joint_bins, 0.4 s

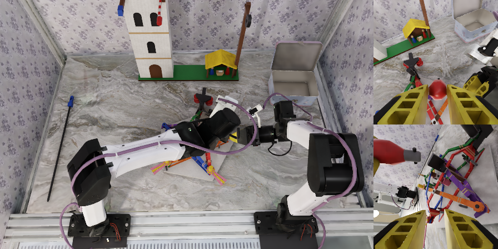R joints -1 92 42 -25 -73 -15, 265 -148 111, 8 95 -29, 49 -29 -82, 23. L joints -66 104 83 -22 -32 -19, 295 -99 196, 76 -32 -57, -46 -88 -11, 23. Camera -152 2 953, 49 1 -87, -1 -100 -2

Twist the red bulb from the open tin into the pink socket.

128 128 128 128 128 128 63 128 145 168 55 131 66 0
